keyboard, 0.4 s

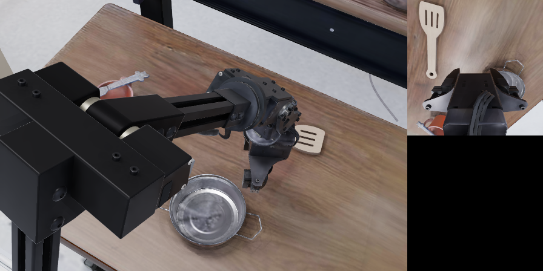R 63 569 316, -2 100 9, -8 9 -99, 48. Camera 635, 0 84 54, 100 0 0

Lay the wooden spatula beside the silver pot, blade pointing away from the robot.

> d15 f5 w46 k3 e7
